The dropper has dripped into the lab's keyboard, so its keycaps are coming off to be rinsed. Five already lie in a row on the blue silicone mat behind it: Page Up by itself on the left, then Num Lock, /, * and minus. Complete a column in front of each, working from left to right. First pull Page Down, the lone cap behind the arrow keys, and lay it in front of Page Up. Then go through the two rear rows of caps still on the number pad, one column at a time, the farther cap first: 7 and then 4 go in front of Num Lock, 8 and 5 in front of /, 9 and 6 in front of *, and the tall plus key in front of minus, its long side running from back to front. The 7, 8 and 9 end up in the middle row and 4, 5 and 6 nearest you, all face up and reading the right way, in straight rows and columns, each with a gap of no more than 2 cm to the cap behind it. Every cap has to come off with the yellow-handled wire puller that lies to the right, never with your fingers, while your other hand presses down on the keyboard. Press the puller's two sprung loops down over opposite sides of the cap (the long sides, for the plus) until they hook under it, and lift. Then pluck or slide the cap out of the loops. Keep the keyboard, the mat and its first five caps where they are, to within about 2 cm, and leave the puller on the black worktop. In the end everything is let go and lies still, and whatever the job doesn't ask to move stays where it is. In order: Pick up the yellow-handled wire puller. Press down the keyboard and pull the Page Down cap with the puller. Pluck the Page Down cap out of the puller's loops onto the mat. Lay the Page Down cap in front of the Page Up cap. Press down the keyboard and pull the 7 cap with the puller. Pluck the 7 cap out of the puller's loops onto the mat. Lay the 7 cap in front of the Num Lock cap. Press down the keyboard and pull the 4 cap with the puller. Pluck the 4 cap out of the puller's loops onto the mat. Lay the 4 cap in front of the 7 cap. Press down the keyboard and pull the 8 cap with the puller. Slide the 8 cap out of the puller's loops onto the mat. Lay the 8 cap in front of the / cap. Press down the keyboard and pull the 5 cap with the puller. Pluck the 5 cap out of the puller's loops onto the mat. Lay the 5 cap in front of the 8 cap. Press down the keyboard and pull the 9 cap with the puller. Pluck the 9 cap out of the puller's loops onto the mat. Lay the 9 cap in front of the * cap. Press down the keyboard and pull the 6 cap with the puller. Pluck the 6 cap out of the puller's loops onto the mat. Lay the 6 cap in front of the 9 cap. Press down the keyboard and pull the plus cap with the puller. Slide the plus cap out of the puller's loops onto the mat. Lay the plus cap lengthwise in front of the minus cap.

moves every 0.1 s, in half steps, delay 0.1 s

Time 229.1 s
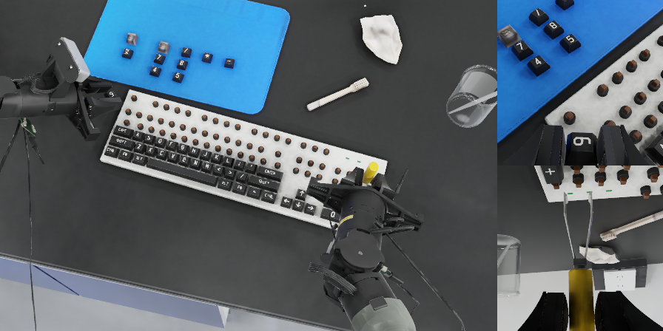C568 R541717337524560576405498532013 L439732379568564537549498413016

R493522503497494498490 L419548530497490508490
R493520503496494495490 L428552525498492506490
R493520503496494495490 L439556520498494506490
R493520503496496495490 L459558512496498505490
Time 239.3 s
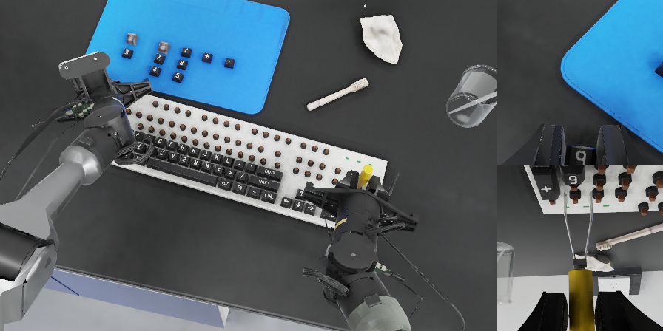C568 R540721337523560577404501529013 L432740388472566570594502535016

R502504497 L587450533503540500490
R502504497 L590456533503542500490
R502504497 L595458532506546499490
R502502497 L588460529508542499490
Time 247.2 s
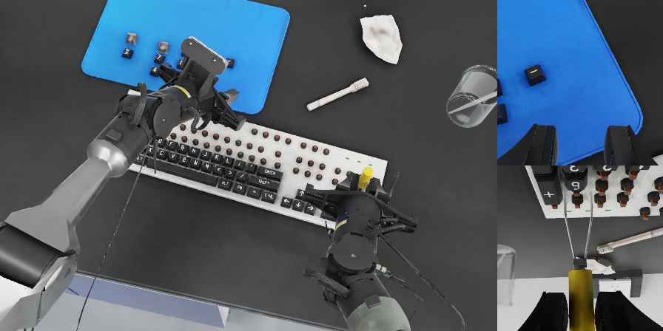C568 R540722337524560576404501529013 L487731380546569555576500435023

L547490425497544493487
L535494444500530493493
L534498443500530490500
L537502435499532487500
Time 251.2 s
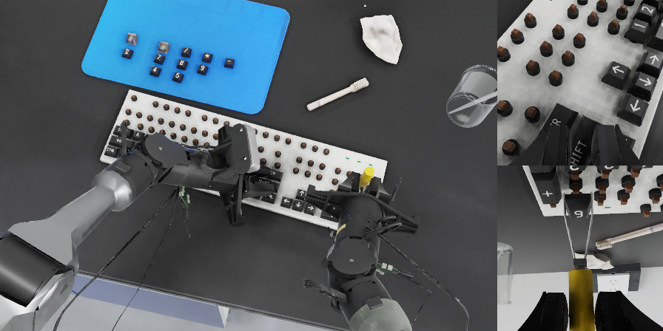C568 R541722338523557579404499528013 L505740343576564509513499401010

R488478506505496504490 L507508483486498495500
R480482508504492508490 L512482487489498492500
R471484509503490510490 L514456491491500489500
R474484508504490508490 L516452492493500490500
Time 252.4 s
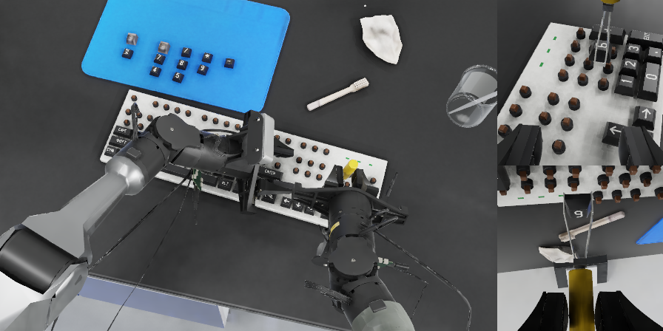C568 R533719339509556582402491517013 L515732345584555500495507400040

R483486507504494508490 L532480483492516480500
R487486508504496508490 L527480483493512483500
R484484508504494508490 L522480484490508483500
R480486508503492510490 L517478483489506485500
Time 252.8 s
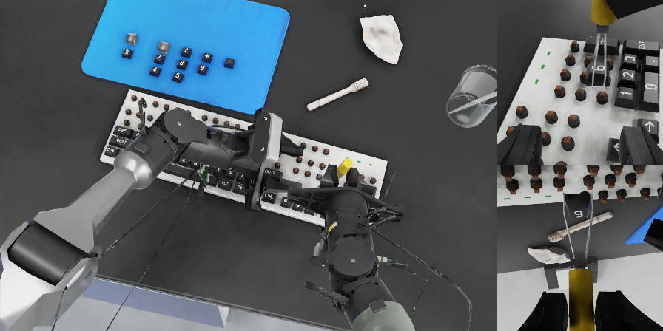C568 R531718339505556583402489514013 L518732345585552495489510401040

R483486507504494508490 L515480483489504485500
R490486507503496507490 L513480485488502486500
R493486507503498507490 L513480485488502486500
R495486506503498507490 L513480485488502486500
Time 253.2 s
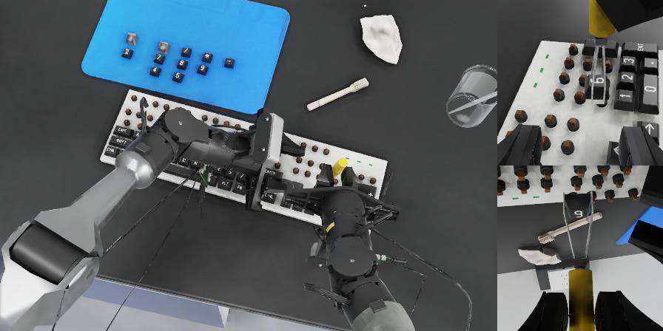C568 R529718340502555583401487511013 L518732345585552495488510401040

R496488505503500507490 L513480485488502486500
R498488506503500507490 L513480485488502486500
R498488506 L513480485488502486500
R498488506 L513480485488502486500
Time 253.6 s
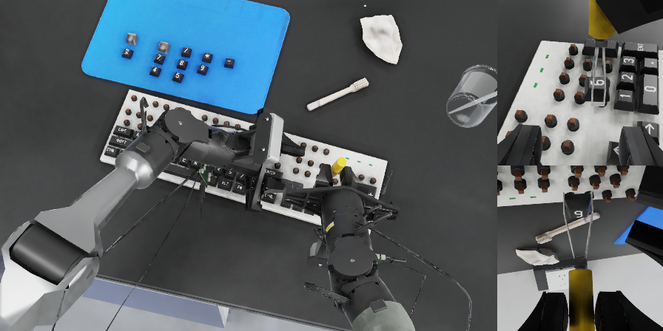C568 R529718340502555583401487510013 L518732345585552495488510401040

R498488506 L513480485488502486500
R498488506 L512482487489502487500
R499490504 L509486487491502489500
R499490504 L508486489491502489500
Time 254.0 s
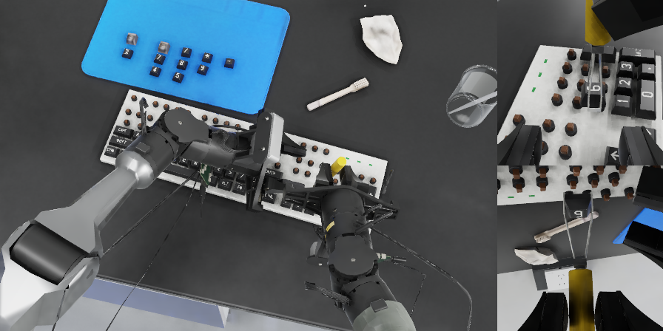C568 R529718340501555583401486510013 L519731344586550494488509401040

R499490504 L508486489490502490500
R499490504 L508488489490502490500
R498490503 L508488489490502490500
R498490503 L508486489491502491500
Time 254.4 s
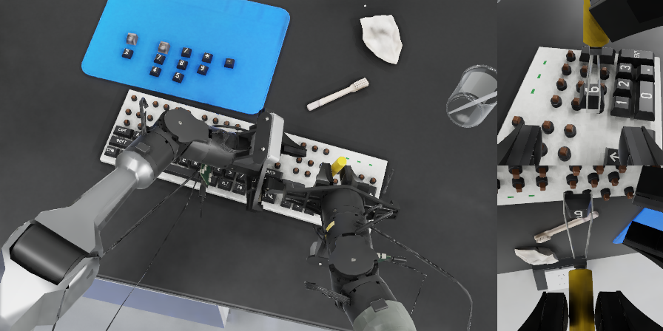C568 R529718340501555583401486510013 L519731344586550494487509401040

R498490503 L509486491491502491500
R498490503 L509486491491502491500
R498492503 L507486490491502491500
R498490503 L508488489491500491500
R498492503 L508488489491500491500
R498490503 L508490489491502491500
R498490503 L505490489491500491500
R498490503 L505488489491500491500
R498492503 L507490490491500491500
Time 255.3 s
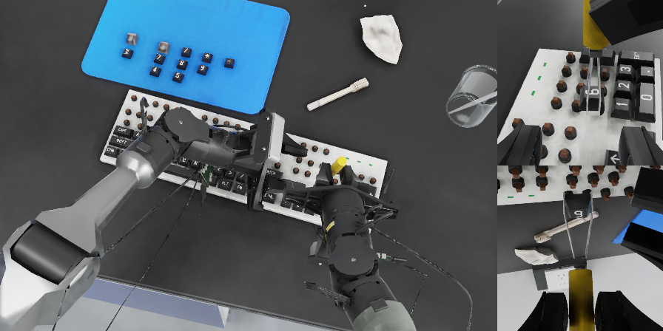C568 R529718340501555583402486510013 L519731344586550493487510401040

R498490503 L507488490490500490500
R498490503 L506486492491500491500
R498492503 L522494484487500488500
R498490503 L538504475483500483500
R498490503 L546504474483502483500
R498490503 L548502478486500485500
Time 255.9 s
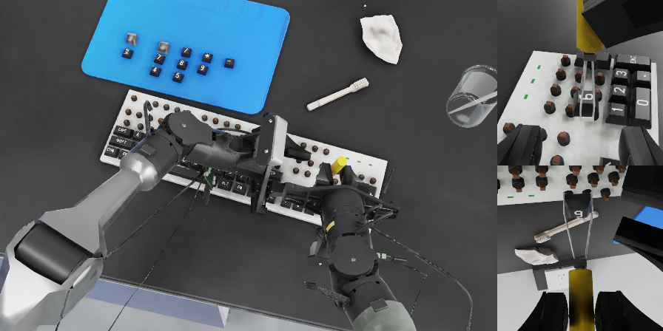C568 R529718340501555583402486510013 L521733342587548492487507401040

R498490503 L544494487489500487500
R499490504 L540484492491498489500
R498492503 L528480495491498489500
R498492503 L516482495490498490500
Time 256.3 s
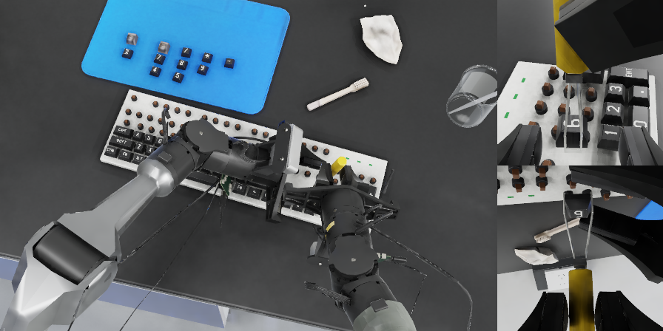C568 R529718340501555583402486510013 L527735340588547490486506401040

R498490503 L510482497491498491461
R499492502 L508482496491498491461
R498492503 L508482496491498491476
R499490504 L507482493491500491485
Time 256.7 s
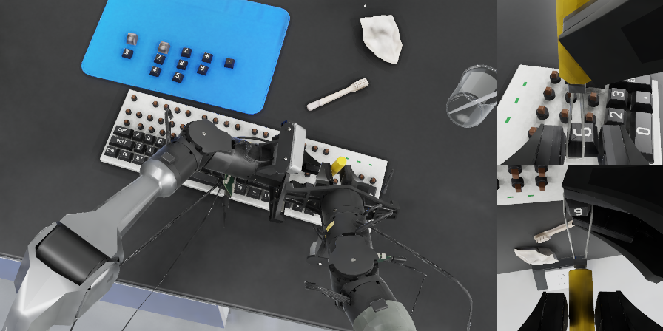C568 R529718340501555583402486510013 L528735341588546491486506401016

R500492503 L506482495491500491485
R498492503 L506482495491500491485
R500468500503500502490 L507484493491500491490
R501446496505500504490 L506486495491500491490
R503422492509498504490 L506490495491500491490
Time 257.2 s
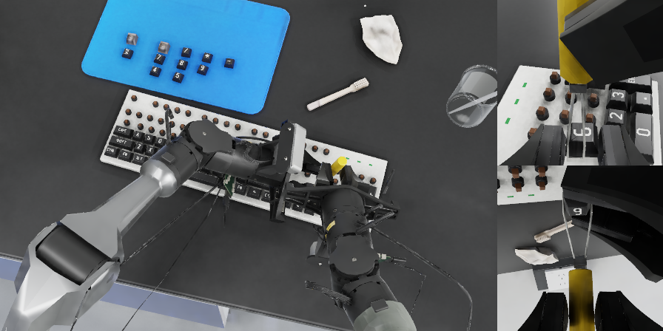C568 R529717340501555583402486510013 L528734340588546490486506401016

R503400492513498507490 L504494498491498491490
R502388494515498506490 L499502502490496493490
R501386496517498507490 L496508502491496496490
R500434497508498506490 L476492502490498493490
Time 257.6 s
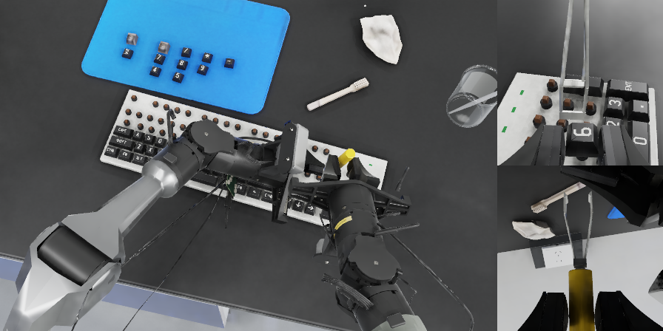C568 R530704338500551586402485509013 L529734340589545490486506401016

R497472500504498505490 L455478504491498491490
R492490504 L435474512490494493490
R489492505504496505490 L420464521490490493490
R489492505504496505490 L421464524490488493490
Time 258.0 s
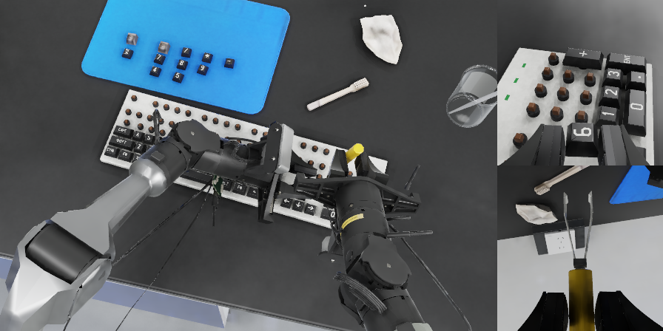C568 R531699337502550587402485510013 L522736341588547491488504401016

R489492505504496505490 L421470524489486495490
R489492505504496505490 L422478525489484495490
R489494505502496504490 L422482525488482496490
R488494503502496504490 L444484516491488496490
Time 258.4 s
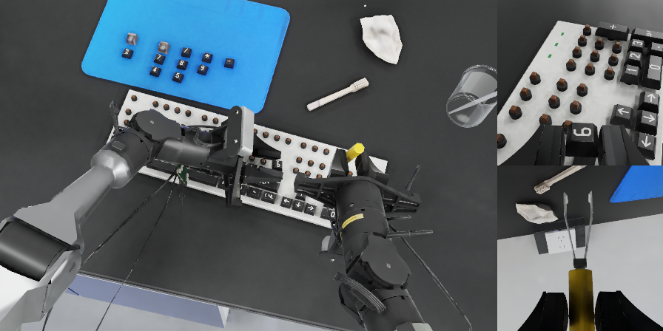C568 R532699338502550587402485511013 L508733347587549499498501400016

R494498505500496503490 L442486519491486496490
R498504506499498502490 L436488523491484499490
R501510506499500502490 L425490529488482499490
R501508506 L439490523490484497490
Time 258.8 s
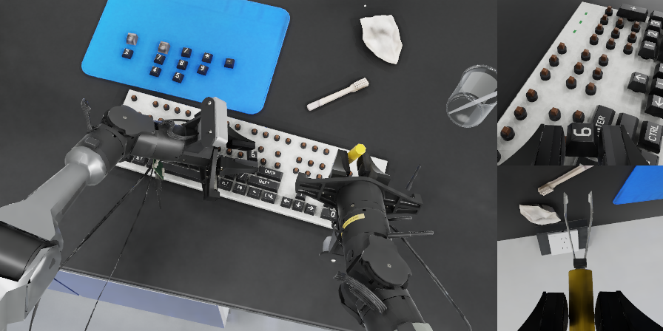C568 R532699337503550586402486512013 L498732352586551505505501400016

R510520507496504499490 L438492524490484497490
R519534508492506497490 L434492524490482497490
R526544509489508495490 L427494526490482497490
R519540508491506496490 L443494521490484497490
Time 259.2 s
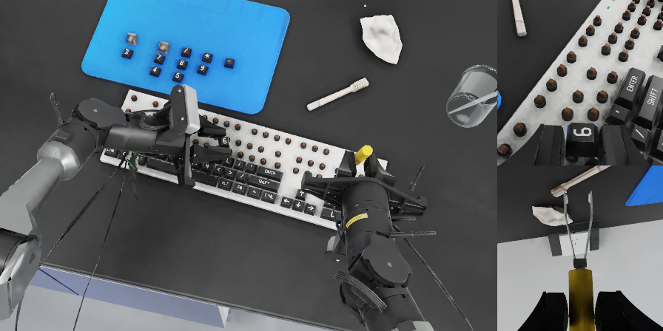C568 R536701337508552585402488516013 L486732357583554512514500401016

R520540507489506495490 L440494525490482497490
R523542506489508495490 L434494526490482497490
R529548508489510492490 L427494529490480497490
R521540508491508496490 L443494521488484496490
